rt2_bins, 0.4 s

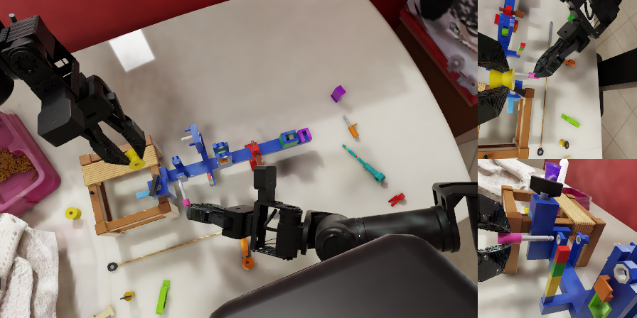R 287 106 118, 50 70 -50, 2 -59 -81, 14. L 388 161 303, -48 -18 -86, -10 98 -15, 21. Camera 168 29 942, 23 -8 -97, -33 -94 0

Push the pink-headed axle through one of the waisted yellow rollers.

0 128 128 128 128 128 128 255 132 154 121 153 122 103 255
